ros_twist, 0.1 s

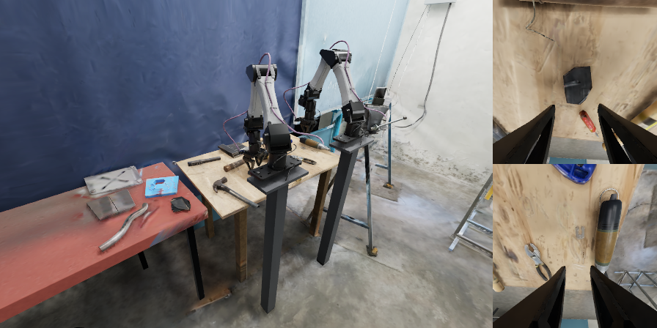R 329 -346 120, -1 0 -100, 5 -100 0, 33. L 291 102 52, -3 -1 -100, 20 -98 0, 58. Camera -487 746 646, 69 -52 -50, -60 -80 0

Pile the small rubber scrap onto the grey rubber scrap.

right_twist: {linear: {x: 0.000, y: 0.000, z: 0.000}, angular: {x: 0.00, y: 0.00, z: 0.00}}
right_gripper: {position: 0.034}
left_twist: {linear: {x: 0.000, y: -0.001, z: 0.004}, angular: {x: 0.00, y: 0.00, z: 0.00}}
left_gripper: {position: 0.059}
